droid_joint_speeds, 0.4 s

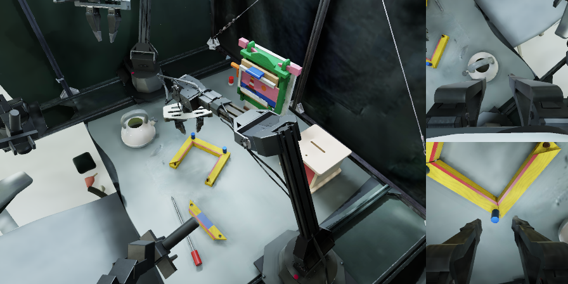R joints 5 31 -20 -8 71 35, -21 56 100, 11 14 -98, -88 47 -3, 34. L joints -41 -38 10 -2 89 -3, -150 303 362, -34 -34 -88, -76 64 4, 28. Camera -311 -529 794, 35 55 -76, 84 -55 -1

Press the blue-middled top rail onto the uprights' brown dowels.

[0.13, -0.02, 0.16, 0.12, 0.16, -0.19, 0.35, 0.00, 0.00, 0.00, 0.00, 0.00, 0.00, 0.54]
